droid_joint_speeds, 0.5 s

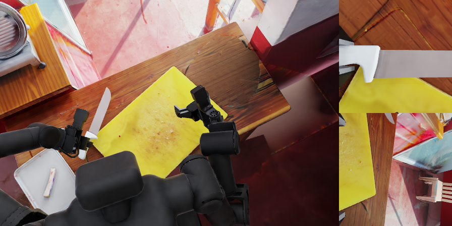R joints 22 -13 -26 -152 -1 70 42, 364 -311 236, 79 26 -56, 32 -95 0, 107. L joints 80 140 45 -112 126 26 36, 351 140 72, 14 -10 -99, -53 -85 1, 30. Camera -57 -114 1370, 32 -10 -94, -30 -96 0

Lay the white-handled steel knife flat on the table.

[0.00, 0.00, 0.00, 0.00, 0.00, 0.00, 0.00, 0.00, -0.01, -0.05, -0.09, 0.30, -0.26, 0.13, -0.38, 1.00]
